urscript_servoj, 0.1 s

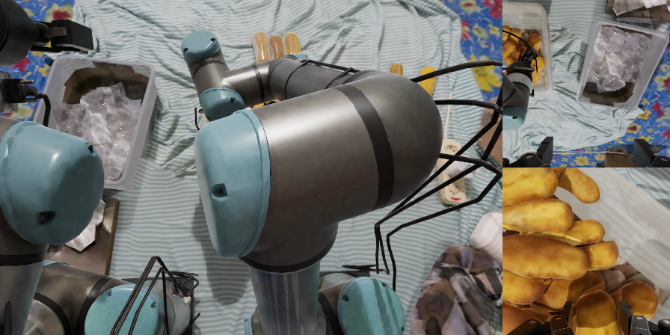R joints 106 -65 112 -123 -98 -26, 431 23 45, -20 -19 -96, -69 73 0, 53. L joints 73 -127 112 -104 -81 -16, 373 273 490, 50 2 -86, -3 100 0, 88. Camera 35 12 908, 34 -3 -94, -3 -100 2
servoj([1.8432, -1.1264, 1.9578, -2.1452, -1.7020, -0.4600]) # right
rq_move(102) # right
servoj([1.2763, -2.2132, 1.9544, -1.8170, -1.4136, -0.2769]) # left
rq_move(0) # left

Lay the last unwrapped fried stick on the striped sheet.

rq_move(109) # right
